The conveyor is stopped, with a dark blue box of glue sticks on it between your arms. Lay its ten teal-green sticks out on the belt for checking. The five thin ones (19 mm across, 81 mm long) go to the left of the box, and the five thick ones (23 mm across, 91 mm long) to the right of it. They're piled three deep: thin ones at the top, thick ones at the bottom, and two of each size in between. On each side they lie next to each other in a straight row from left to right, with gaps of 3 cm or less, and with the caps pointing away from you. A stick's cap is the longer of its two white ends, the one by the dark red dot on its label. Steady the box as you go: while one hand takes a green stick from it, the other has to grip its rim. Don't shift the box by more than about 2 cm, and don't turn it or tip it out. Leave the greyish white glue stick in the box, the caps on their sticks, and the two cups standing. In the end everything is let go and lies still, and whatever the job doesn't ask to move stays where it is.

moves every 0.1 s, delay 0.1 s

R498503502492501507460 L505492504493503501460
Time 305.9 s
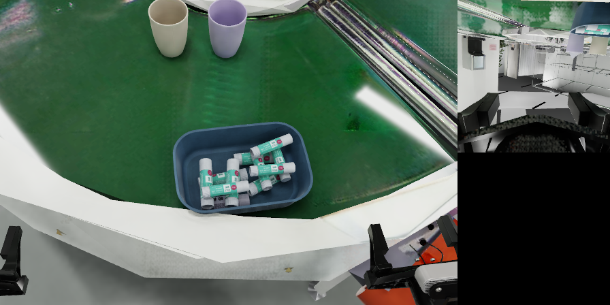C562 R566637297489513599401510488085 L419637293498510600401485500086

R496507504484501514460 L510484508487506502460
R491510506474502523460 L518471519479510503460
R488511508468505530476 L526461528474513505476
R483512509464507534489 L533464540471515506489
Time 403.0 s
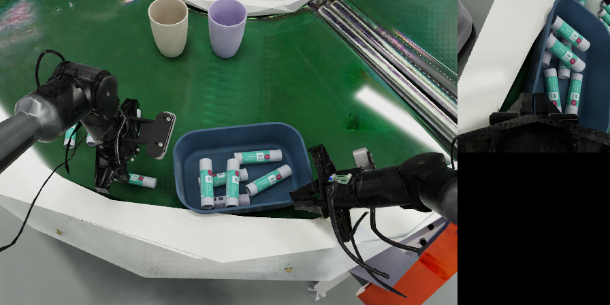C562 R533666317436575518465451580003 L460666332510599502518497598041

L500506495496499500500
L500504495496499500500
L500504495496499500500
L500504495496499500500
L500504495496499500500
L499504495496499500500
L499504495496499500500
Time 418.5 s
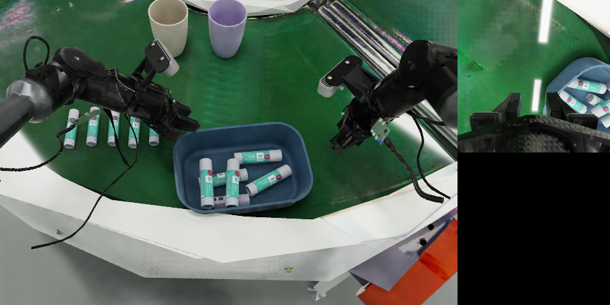C562 R554653342479597512432495427031 L488655349575565512460531586026

R500490507506500499500 L504494502498499495500
R500490508506500499500 L504494502499499495500
R500491507506500499500 L504494502499499495500
R500490507505500499500 L504494502499499495500
R500490507505500499500 L504493502498499495500
R500491507505500499500 L504493502498499495500
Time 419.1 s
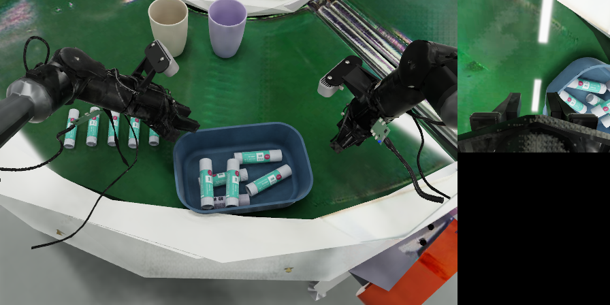C562 R554653342479597512432495427031 L488655349576564512460531586026

R500490508506500499500 L503495502499499496500
R500490508506500499500 L503495502499499496500
R500490507506500499500 L503495502499499496500
R500490507506500499500 L503495502499499497500
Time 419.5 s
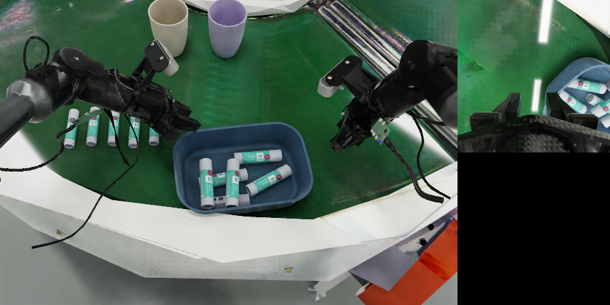C562 R554653342479597512432495427031 L488655349576564511460532586026

R500490507506500499500 L502495502499499497500
R500491507505500499500 L502495502499499497500
R500491507505500499500 L502496502499499497500
R500491506505499499500 L502496502499499497500
R499491506505499499500 L502496502500499497500
R499491506505499499500 L502496502500499497500
R499491506505499499500 L502496502500499497500
R500491506505499499500 L502496502499499497500
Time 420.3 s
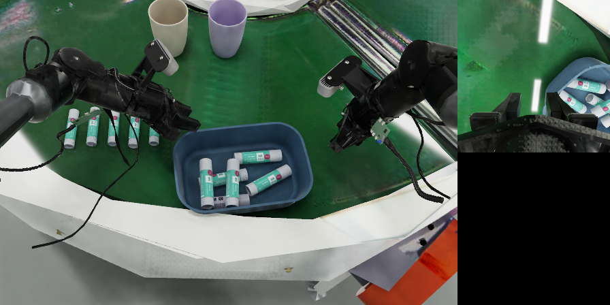C562 R554653342479597512432495427031 L488655349576563512461532586026

R500491506505499499500 L502496502499499497500
R500492506505500499500 L501497502
R500492506505500499500 L501497502
R500492506504500499500 L501497501
R501492506504500499500 L502497501
R501492506504500499500 L502497501
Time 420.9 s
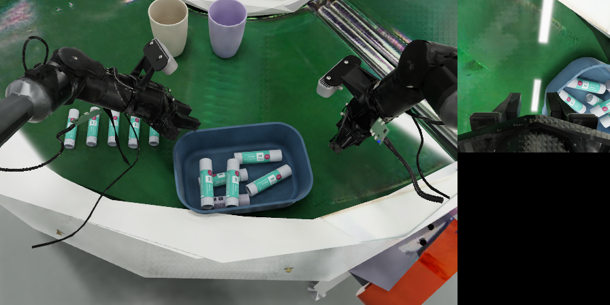C562 R553653342480597512432495426031 L488654349577563512460532586026

R501493505504500499500 L502497501
R501493504504500499500 L502497501
R500493504504500500500 L502497501
R500493504504500500500 L502497501
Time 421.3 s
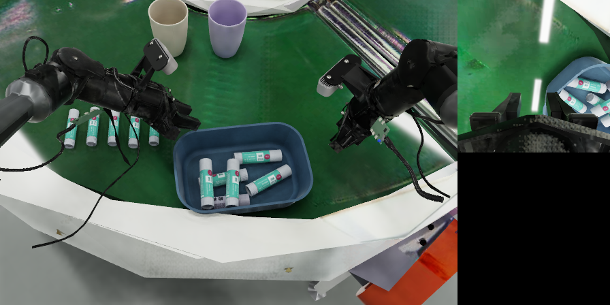C562 R553653343480597513433496426031 L488654349577562512460533586026

R500494504504500500500 L501498501
R500494504504500500500
R500494504504500500500
R500494504504501500500
R500494504503501500500
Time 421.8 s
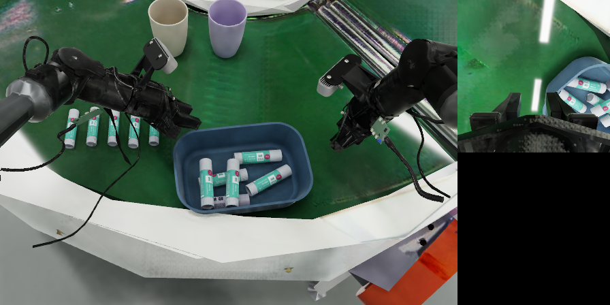C562 R553652343480597513433496426031 L488654350578562512460533586026

R500496504
R500497503
R500496503
R500496503
R500497503
R500497503
R500496503
R500496503 L500510500
R500497503 L500518500
R500496503 L500519500
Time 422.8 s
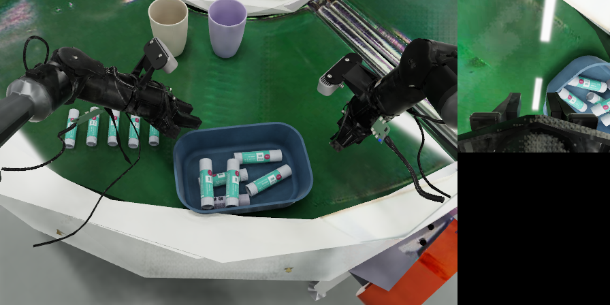C562 R553652343480597514433497426031 L489655350578561512461533586026

R500496503 L499521500
R500497503 L499519500
R500497503 L499518499
R500497503 L499516499
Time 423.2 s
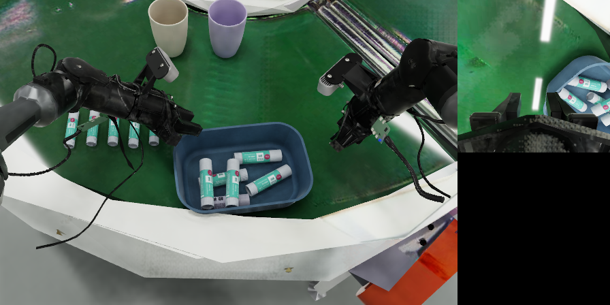C562 R553652343480597514433497426031 L489660349579561511462534586026

R500496503 L499513499
R500496503 L499512498
R500497503 L500512496
R500497503 L500512495
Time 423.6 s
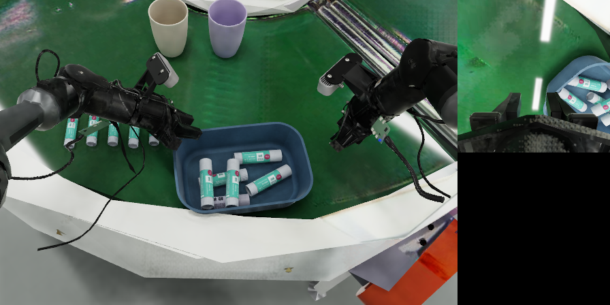C562 R553652343480597514433497426031 L489663349579560512461533586026

R500497503 L500512496
R500497503 L500509497
R500497503 L500507497
R500497503 L500505496
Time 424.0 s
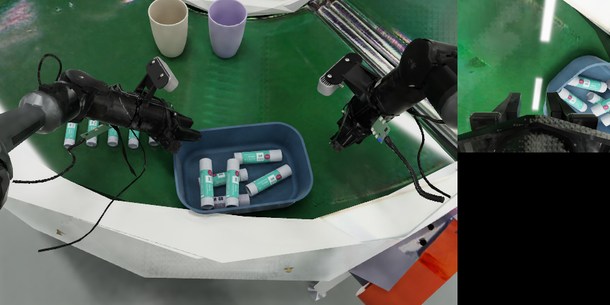C562 R553652343480597514433497426031 L488665349579560513461533586026

R500497503 L500505496
R500497502 L500505496
L500505496
L500504496
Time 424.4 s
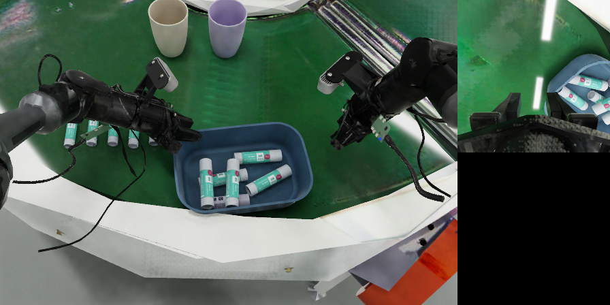C562 R553651344480597515432497426031 L488665349579560513461533586026

L500504496
L500505496
L500505496
L500504496
L500504496
L500505497
L500504497
L500504496
L500504496
L500504496
L500504496
L500504497
L500503497
L501502498
L501502498
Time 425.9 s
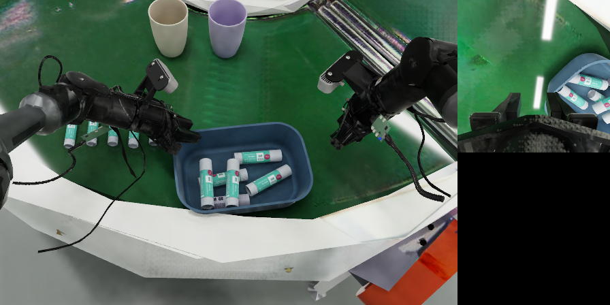C562 R553651344480597515432498426031 L488666349578561513460533585026

L501502498
L501501498
L501501498
L501502498500500501479
L501502497500500501479
L501501497499500500493
L500502498
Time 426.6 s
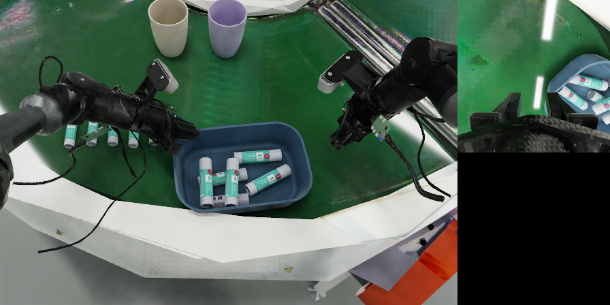C562 R553651344480597515432498426031 L488666349578561513460533585004

L500501498
L500501498
L500502498
L500501498
L500501498
L500502498
L500502498
L500501498
L500501498
L500502498
L500502498
L500501498
L500501498
L500501498
L500502498
L500501498
L500501498
L500502498
L500501498
L500501498
L500501498
L500501498
L500501498
L500501498
L500501498
L500501498
L500501498
L500501498500501501496
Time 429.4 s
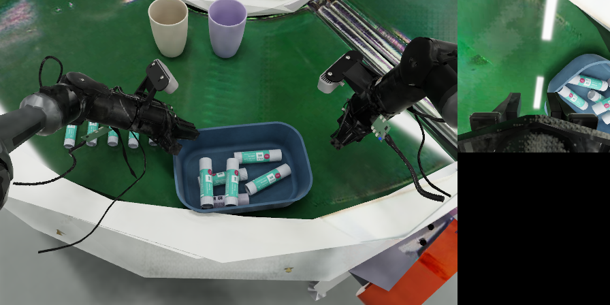C562 R553651344480597515432498426031 L488666349578561513460534585004

L500501498
hold
L500501499500501501506
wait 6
R490501499498504500500
R480502497496509500500
